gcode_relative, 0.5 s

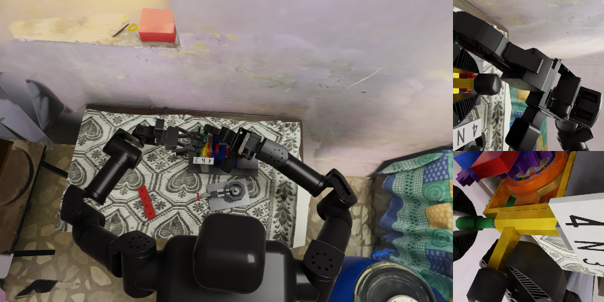R 520 107 157, 46 72 -51, -1 58 81, 17. L 446 122 182, -1 -97 -23, -100 1 0, 23. Camera 68 15 1243, 32 1 -95, 6 -100 1

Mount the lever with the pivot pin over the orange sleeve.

T1 G91 G1 X-5.7 Y0.7 Z-0.2 A0.0 B0.0 C0.0 S0.0
T2 G91 G1 X0.0 Y0.0 Z0.0 A0.0 B0.0 C0.0 S23.3
